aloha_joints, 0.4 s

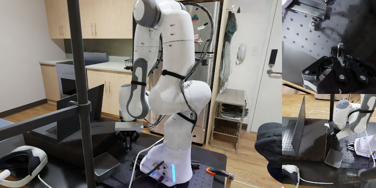R joints 143 10 8 -169 -37 178 68, 288 -92 14, 0 1 -100, 87 48 1, 20. Camera -149 623 574, 43 -85 -30, -89 -45 0
[2.501, 0.176, 0.147, -2.947, -0.638, 3.113, 1.185, 0.23]

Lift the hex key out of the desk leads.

[2.492, 0.184, 0.134, -2.933, -0.772, 3.115, 1.292, 0.23]
